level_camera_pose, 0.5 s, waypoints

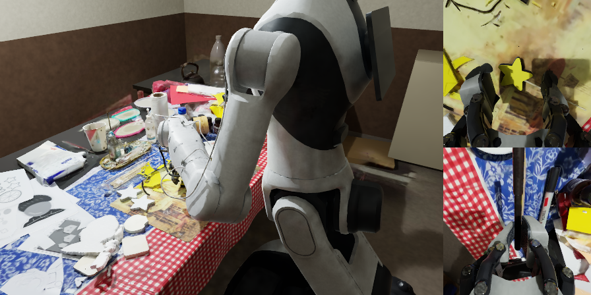R 85 558 1275, -20 97 -17, -64 0 77, 9. L -116 630 922, 4 90 42, 100 -1 -7, 62. Camera 659, 0 48 88, 100 0 0
R521640569480597483436500577009 L471657481504590542600499493062

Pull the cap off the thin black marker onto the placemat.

R521638566480597483436500577000 L470649481503590543600500493064
